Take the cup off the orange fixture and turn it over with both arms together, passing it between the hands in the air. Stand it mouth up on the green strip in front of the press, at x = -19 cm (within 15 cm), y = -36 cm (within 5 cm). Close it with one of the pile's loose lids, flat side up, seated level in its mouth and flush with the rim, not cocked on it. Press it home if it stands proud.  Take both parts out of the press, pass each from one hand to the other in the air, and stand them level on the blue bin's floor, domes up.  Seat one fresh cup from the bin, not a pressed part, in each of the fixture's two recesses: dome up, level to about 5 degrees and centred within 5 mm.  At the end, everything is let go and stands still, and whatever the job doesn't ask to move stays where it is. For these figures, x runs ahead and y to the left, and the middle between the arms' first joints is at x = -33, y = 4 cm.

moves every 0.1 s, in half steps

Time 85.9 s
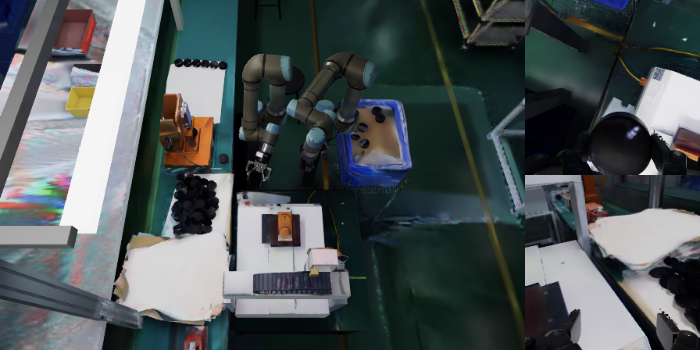C563 R485942460463547420411507545073 L551906469496599510534511406062

R263546583509588497500
R290540576507576497500
R310532606506576501500
R302528649504588503500
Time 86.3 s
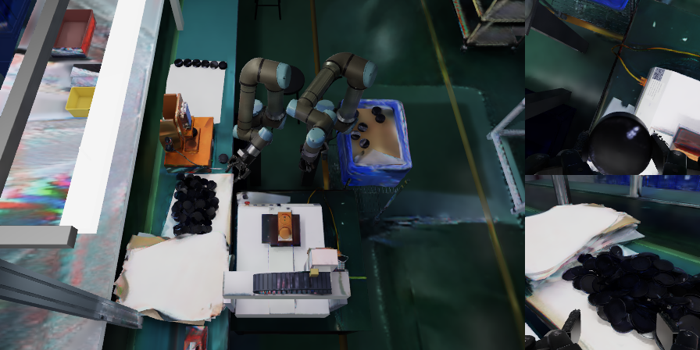C563 R447949476430550449444505583073 L551906469496599510534511406062

R329524633504578503500
R359514647503574507500
R369508675504580511500
R348504738506604515500
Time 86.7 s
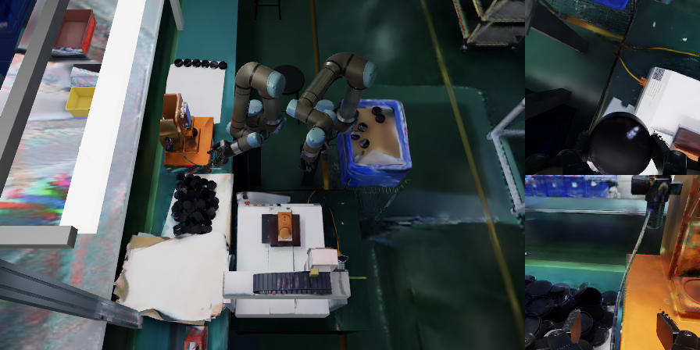C563 R417951508411546496496502600073 L551906469496599510534511406062

R395494724506592515500
R432488697508578515500
R460486664508564515500
R480488620506546513500
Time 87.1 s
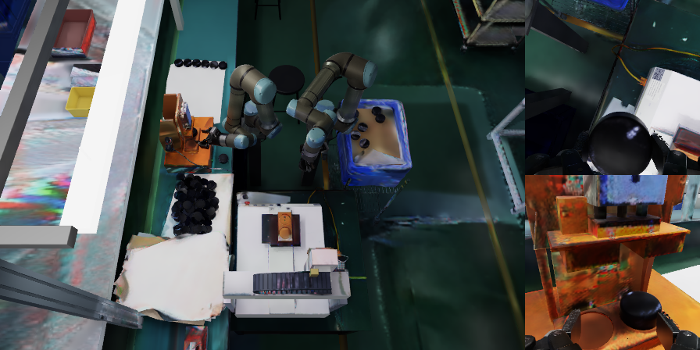C563 R405949543416537540543500590073 L551906469496599510534511406062

R490490571503528509500
R497496530502512502500
R499500508
hold
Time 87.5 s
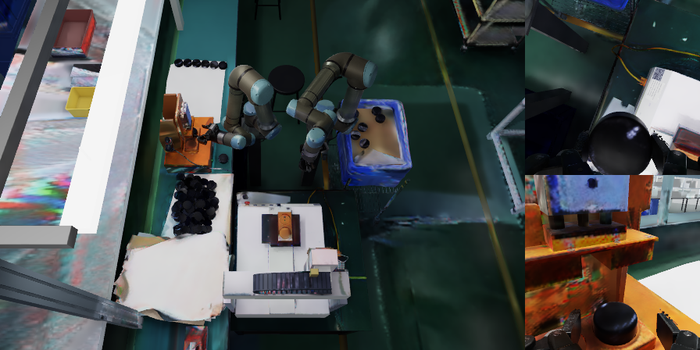C563 R404948549419535547551500586073 L551906469496599510534511406062

hold
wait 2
L508502499
L529508495500496500490
L563518488500488500490
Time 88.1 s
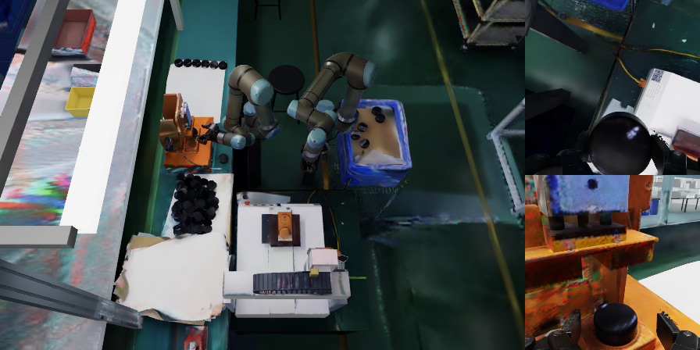C563 R404948549419535547551500586073 L554907468496599510535511407062

L598528482500480500490
L629536483500474500490
L656544490500470500490
L680550502500466500490
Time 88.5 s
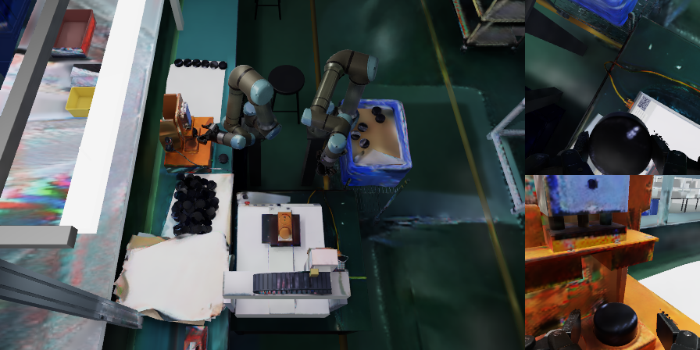C563 R404948549419535547551500586073 L578914466494599509550511414062

L698556517500462500490
L711560536500460500490
L717564559500456500490
L719566584500454500490
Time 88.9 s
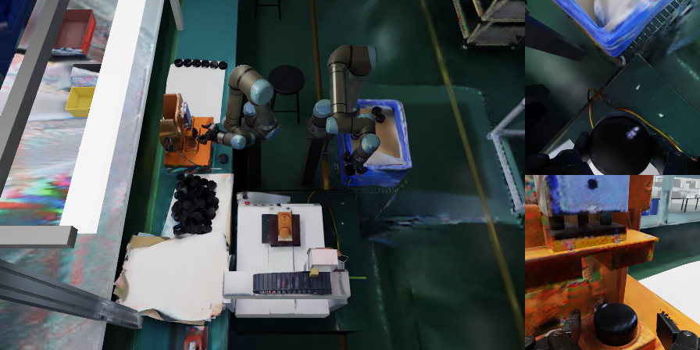C563 R404948549419535547551500586073 L612923471493599508568511427062

L713568609500452500490
L699570631500454500490
L681570651500454500490
L661568665500454500490
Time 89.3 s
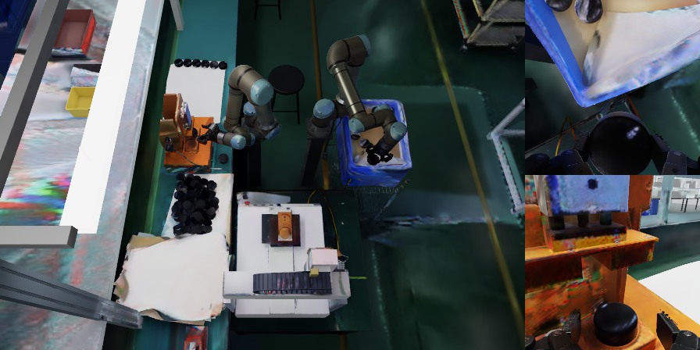C563 R404948549419535547551500586073 L653938497490599505588511454062

L637566675500454500490
L610564677500456500490
L584558673500460500490
L564552663500464500490
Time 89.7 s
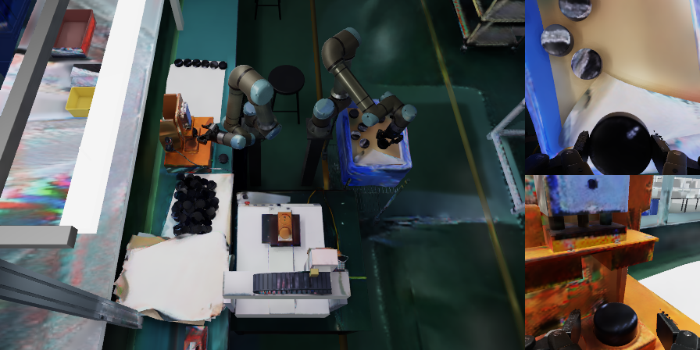C563 R404948549419535547551500586073 L673949528490599502597511479062

L544546649500468500490
L529542629500472500490
L516534606500476500490
L507524578500482500490
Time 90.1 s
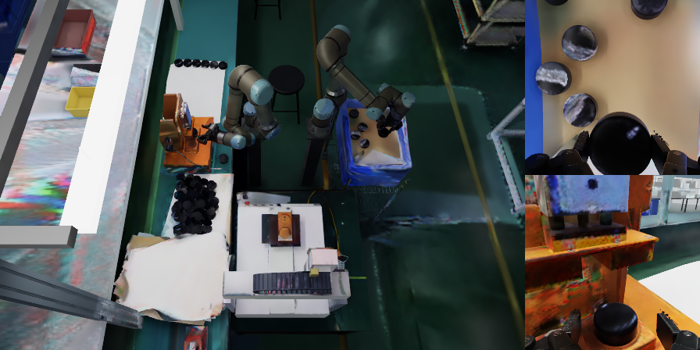C563 R404948549419535547551500586073 L678956551489599500599511496062

L502514549500490500490
L501506520
L499502506
hold
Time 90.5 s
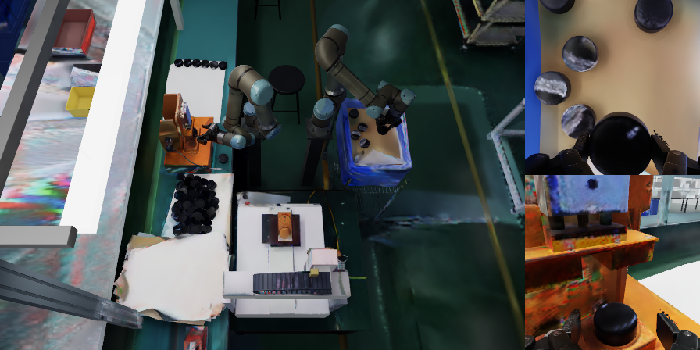C563 R404948549419535547551500586073 L678957555489599500599511499062

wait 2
L503520507
L508566522
L511620544
L503650563
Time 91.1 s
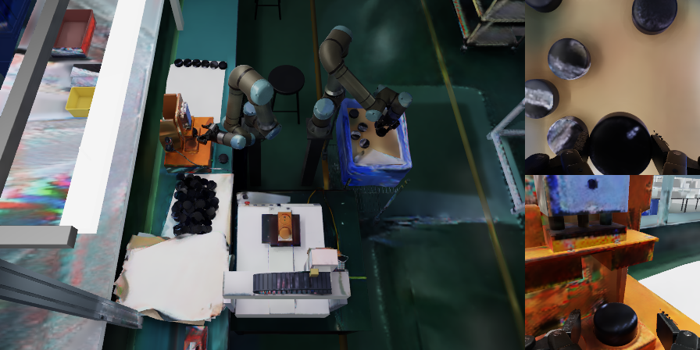C563 R404948549419535547551500586073 L680971560490599500599510499062

L493640566
L487598551
L492544525
L497512508
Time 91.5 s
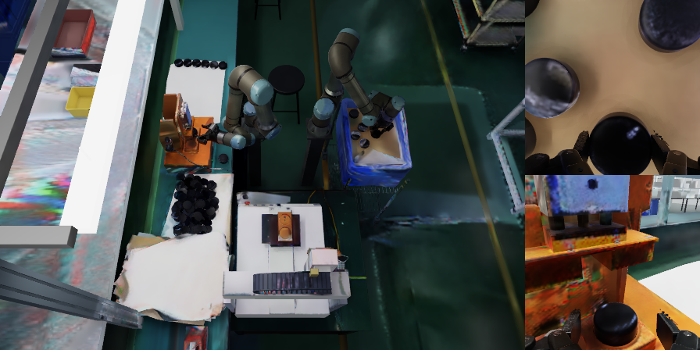C563 R404948549419535547551500586073 L678987568489599500599511499062

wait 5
L500504500
L500504500
L500504500
L500504500
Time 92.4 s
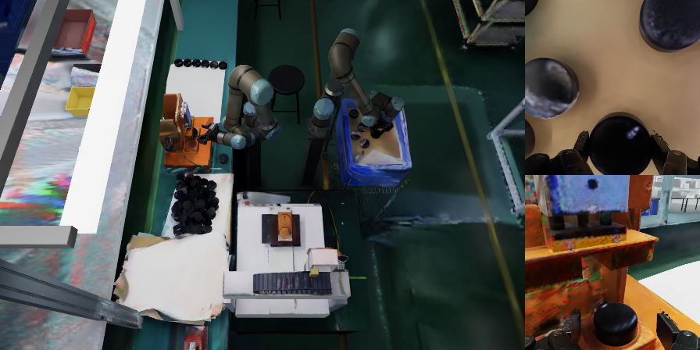C563 R404948549419535547551500586073 L678988568489599500599511499062

L500504500
L500504500
hold
L500504500
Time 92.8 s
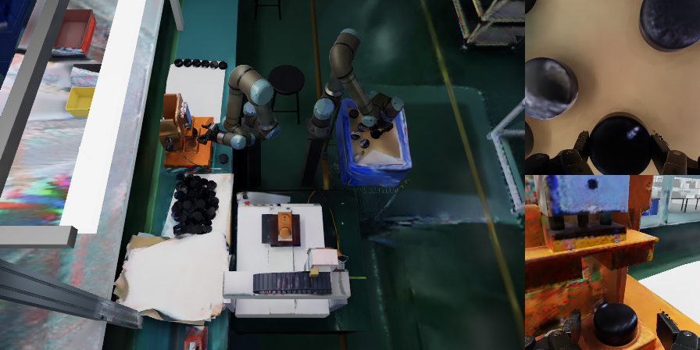C563 R404948549419535547551500586073 L678988568489599500599511499062

hold
L500504500
hold
L500504500
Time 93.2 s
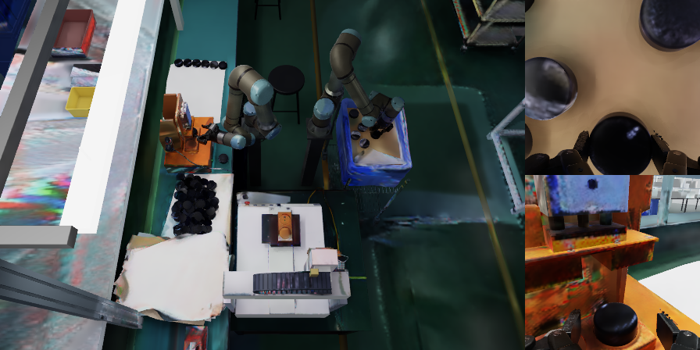C563 R404948549419535547551500586073 L678989568489599500599511499062

hold
L500500500
L500500500
L500498500
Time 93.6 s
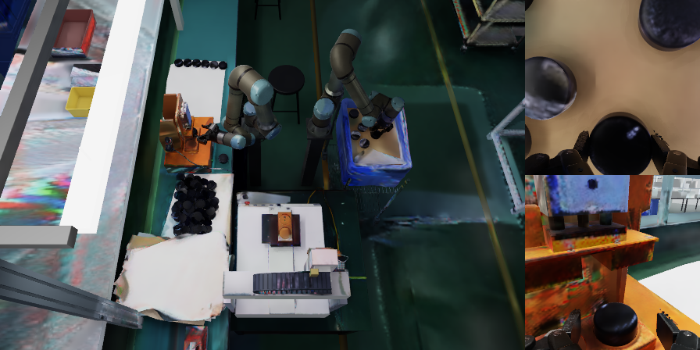C563 R404948549419535547551500586073 L679989567489599500599511499062

L500496500
hold
L502496498500500500514
L502496498500500498513
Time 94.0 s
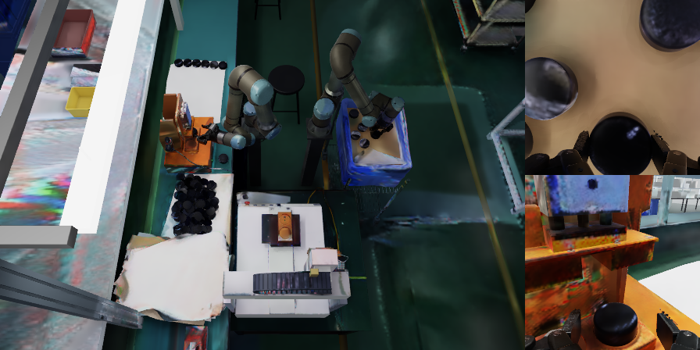C563 R404948549419535547551500586073 L678989568489599500599511499065

L502492498500500498513
L500490498500500500506
L500446500
L500402498
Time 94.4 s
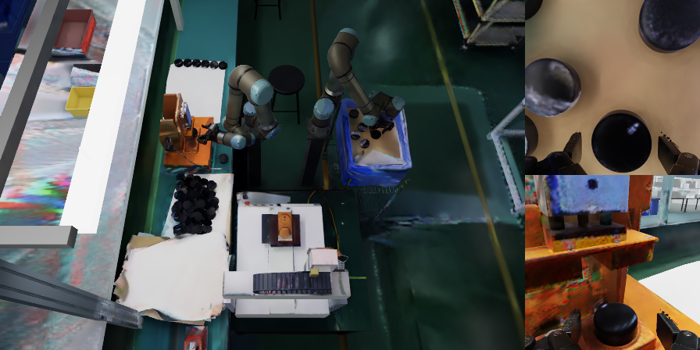C563 R404948549419535547551500586073 L678986568489599500599511499075

L502416498
L500466498
hold
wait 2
L492500488500500498500
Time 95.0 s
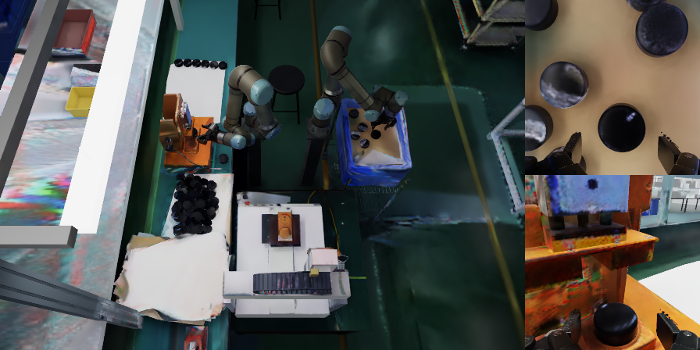C563 R404948549419535547551500586073 L679976567489599500599511499075

L468500462501500494500
L441500431502500490500
L417504413502500488500
L411508416500500488500
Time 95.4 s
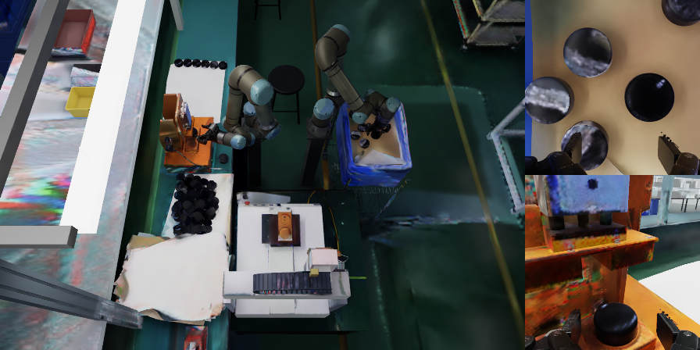C563 R404948549419535547551500586073 L670976557494600501600506499075

L420510434498500487500
L446508460497500491500
L474504483
L494500497
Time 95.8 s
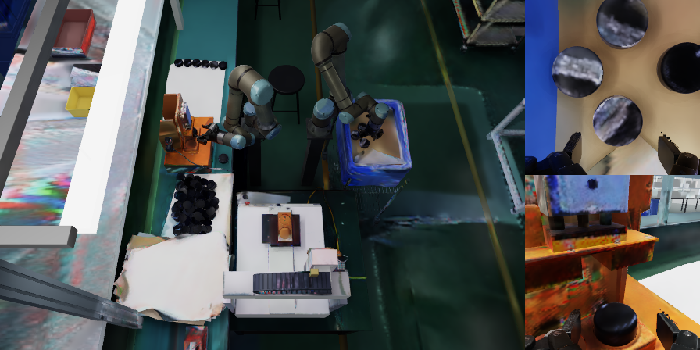C563 R404948549419535547551500586073 L658978548500600500600500499075

hold
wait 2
L502516502
L503552509
L501582518
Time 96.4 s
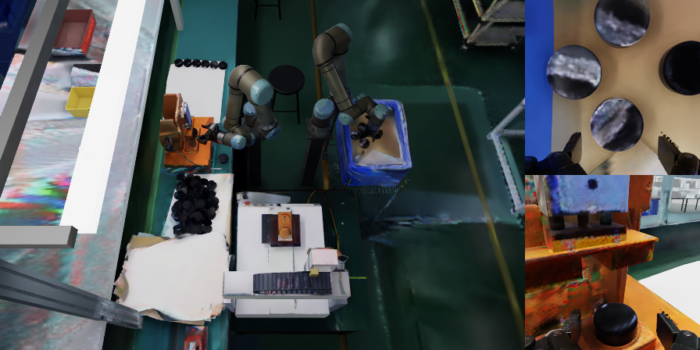C563 R404948549419535547551500586073 L659983549500600500600500499075

L499574520
L498538512
L497512504
hold
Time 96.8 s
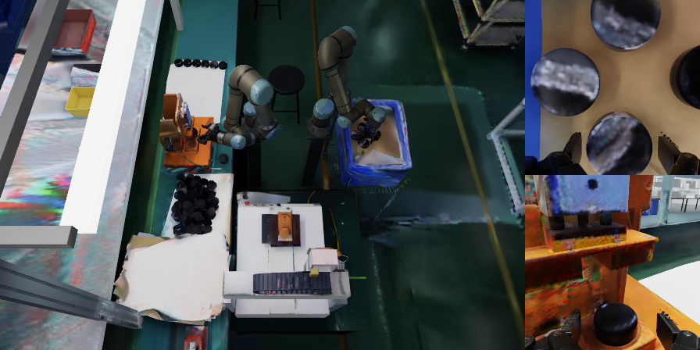C563 R404948549419535547551500586073 L658990551500600500600500499075

hold
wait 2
L500500500500500500474
L500500500500500500474
L500498500500500500474
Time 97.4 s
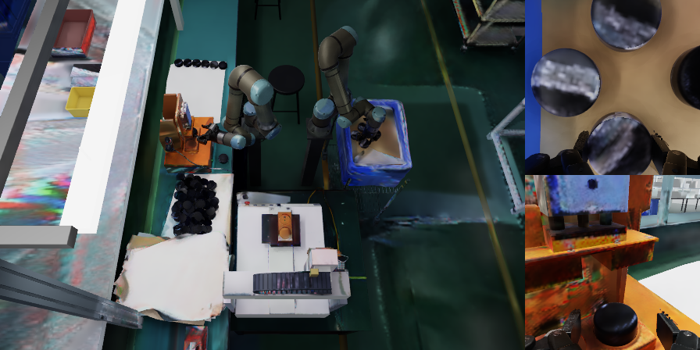C563 R404948549419535547551500586073 L658990551500600500600500499061

L500494502500500500487
L502494498500500500488
L502496498500500500488
L500452498
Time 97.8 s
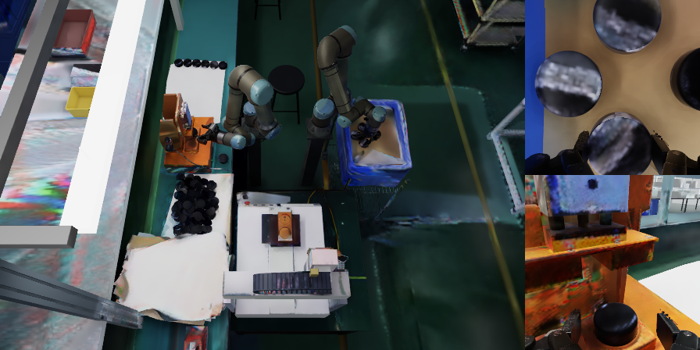C563 R404948549419535547551500586073 L658988551499600501600501499061

L500410498
L503374496
L502376498
L502376498
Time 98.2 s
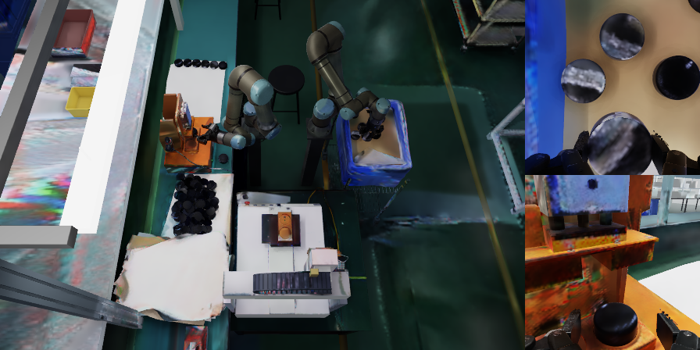C563 R404948549419535547551500586073 L658968551499600500600501499061

L500376500
L500422500
L500466500
hold
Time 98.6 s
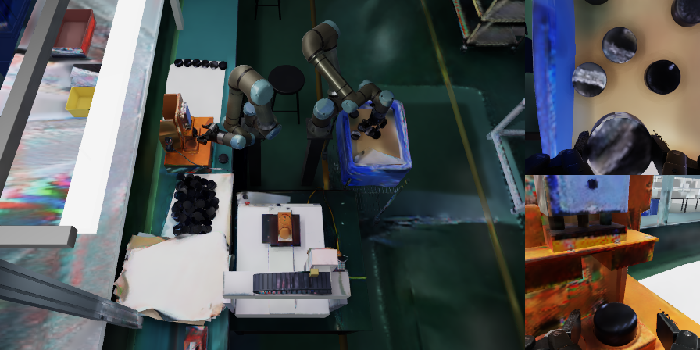C563 R404948549419535547551500586073 L658955551500600500600500499061

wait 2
L504496490
L509482459
L515464409
L517448355
L509442307
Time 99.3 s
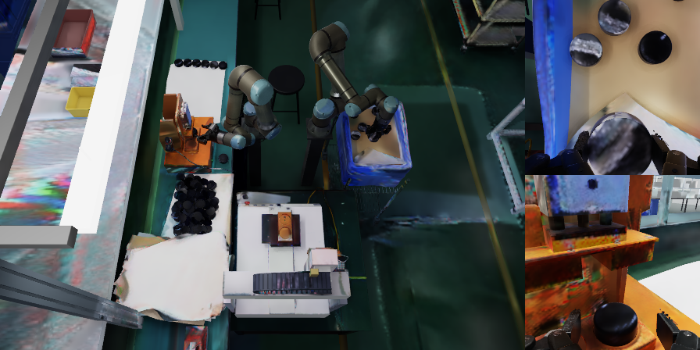C563 R404948549419535547551500586073 L661949532500600500600500499061

L490440263
L457444227
L417454198
L432474302
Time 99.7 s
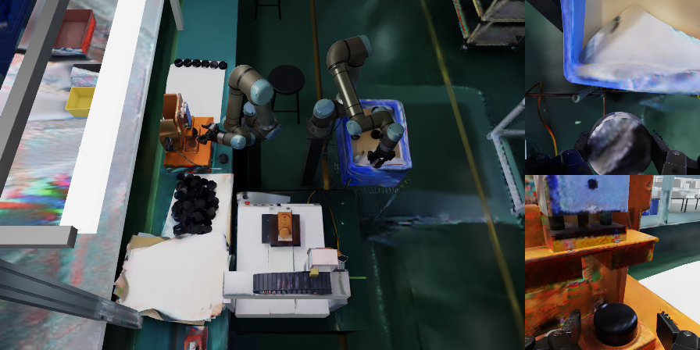C563 R404948549419535547551500586073 L652939484500600500600500499061

L401486296
L352494270
L367496295
L338512316
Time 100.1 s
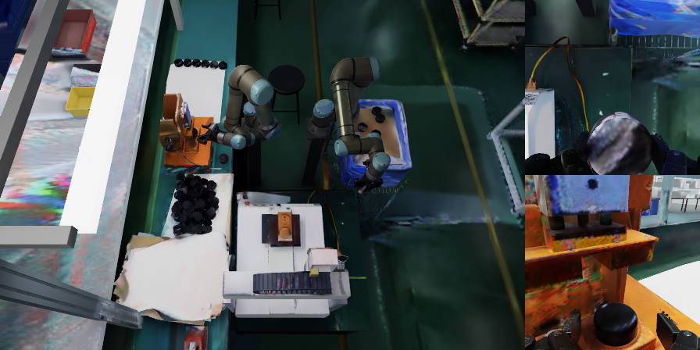C563 R404948549419535547551500586073 L631938449500600500600500499061

L289524308
L311522332
L302532365
L267542377
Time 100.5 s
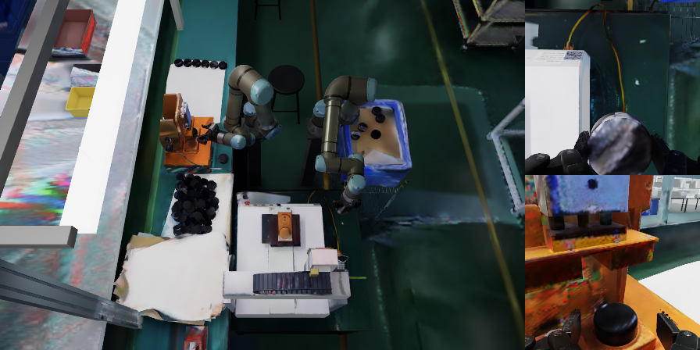C563 R404948549419535547551500586073 L594943418500600500600500499061

L291536393
L308542427
L301546442
L251560437
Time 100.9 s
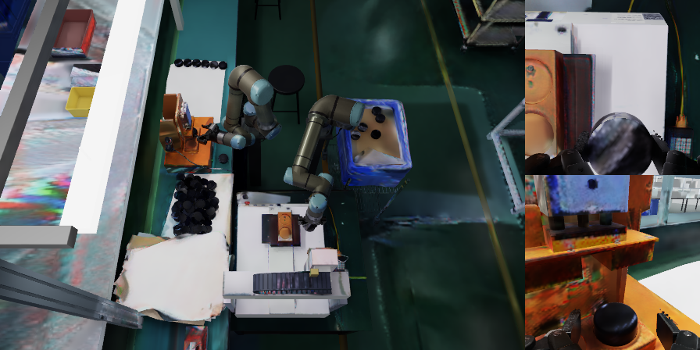C563 R404948549419535547551500586073 L553951402500600500600500499061

L313550468
L383532484
L450514494
L488504498
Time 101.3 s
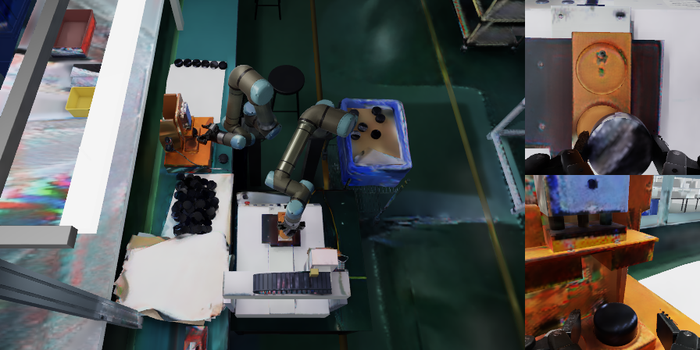C563 R404948549419535547551500586073 L533956399500600500600500499061

hold
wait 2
L490516498
L472544499
L463556502
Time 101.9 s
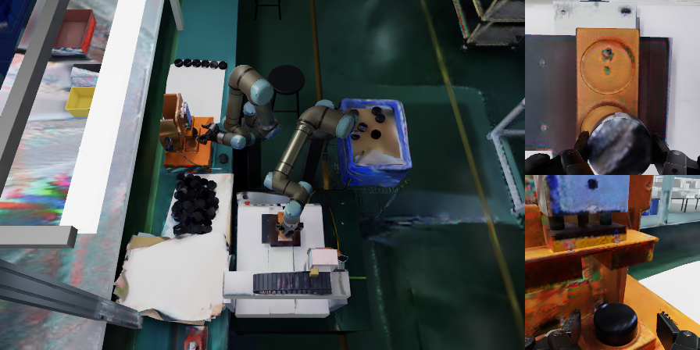C563 R404948549419535547551500586073 L530960399500600500600500499061

L475538502
L492512501
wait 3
L500502500
hold
L500504500
L500504500
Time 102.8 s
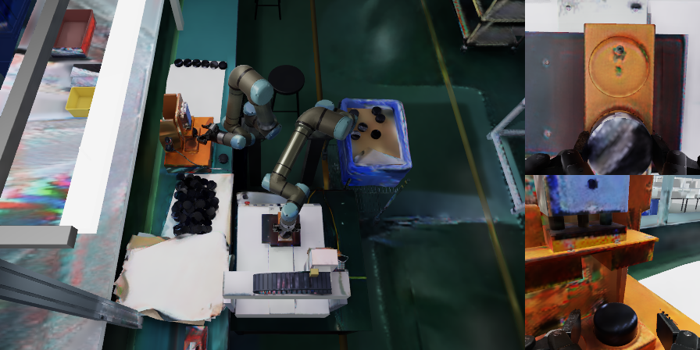C563 R404948549419535547551500586073 L528964399500600500600500499061

L500506500
L500504500
L500504500
L502504502
L502506502
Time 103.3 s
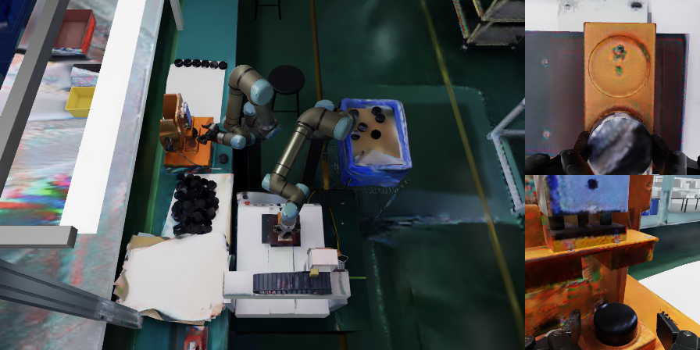C563 R404948549419535547551500586073 L528965399500600500600500499061

L500504500
L500502500
hold
L500504500
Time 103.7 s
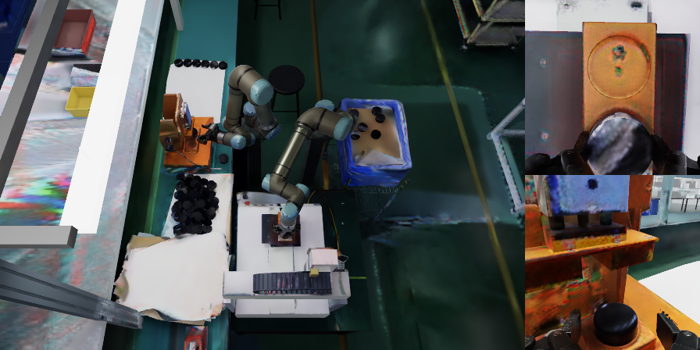C563 R404948549419535547551500586073 L528965399500600500600500499061

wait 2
L500502500
hold
L500504500
L500506500
L500500500
hold
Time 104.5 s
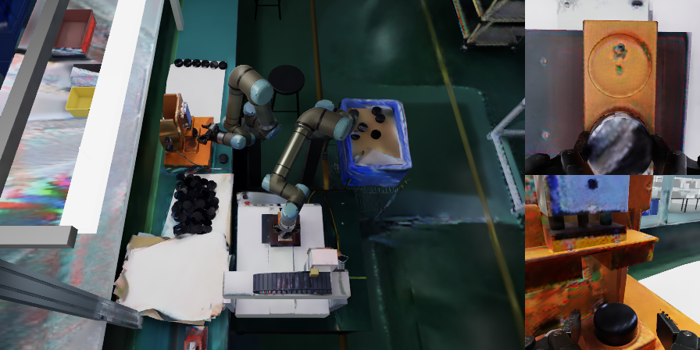C563 R404948549419535547551500586073 L528965399500600500600500499061

hold
hold
L500500500500500500514
L500500500500500500514
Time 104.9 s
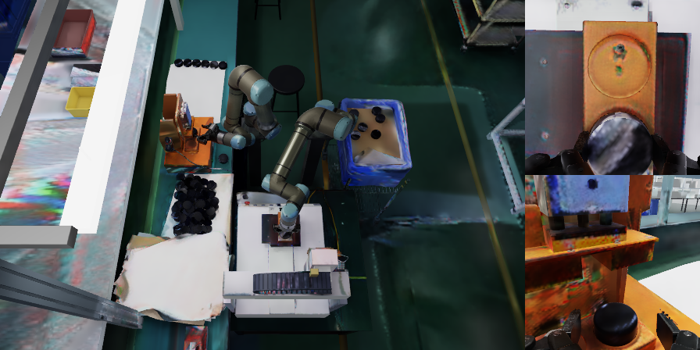C563 R404948549419535547551500586073 L528965399500600500600500499065

L500494500500500500514
L500490500500500500506
L500444500
L500400498
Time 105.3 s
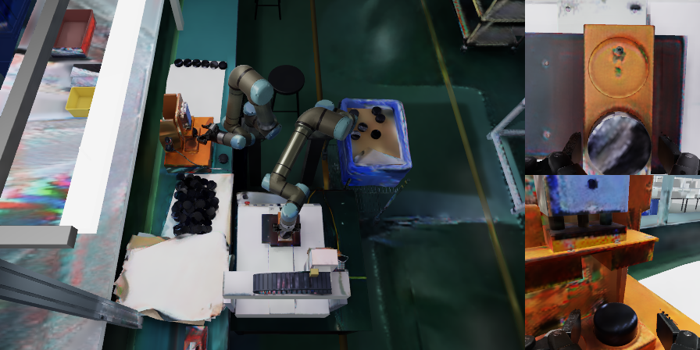C563 R404948549419535547551500586073 L528961399500600501600500499075

L498412498
L500460498
L500496500
L500496500
L500496500
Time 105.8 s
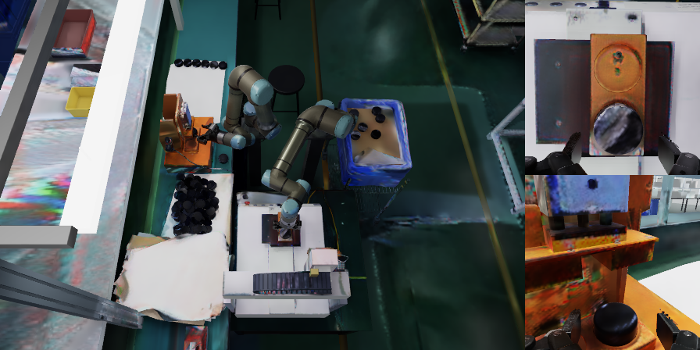C563 R404948549419535547551500586073 L528953399500600500600500499075

hold
hold
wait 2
R496504501
R485512506
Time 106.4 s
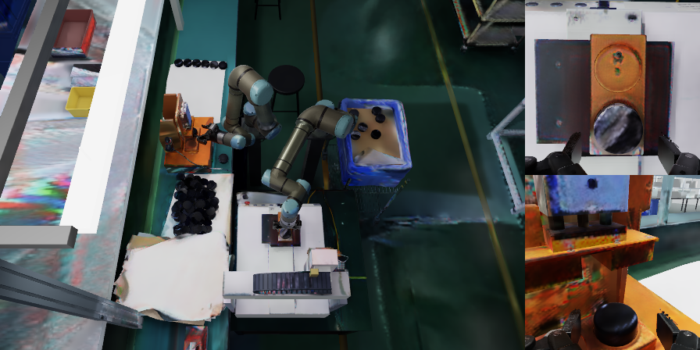C563 R404949549419535547551500586073 L528953399500600500600500499075

R470526511
R457536517498500498500
R451544524
R453544528
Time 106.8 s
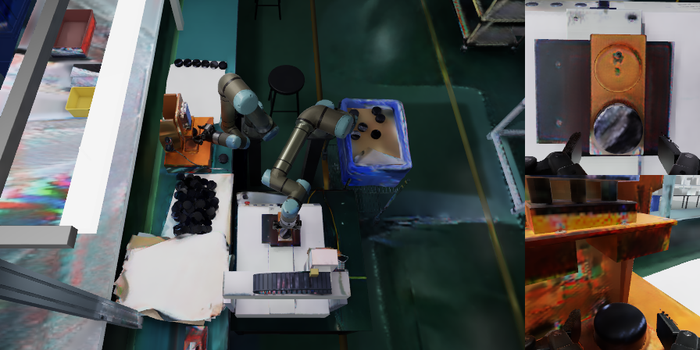C563 R396955553419536547551500586073 L528953399500600500600500499075

R458540529502500502500
R467530525
R479520519
R490510509
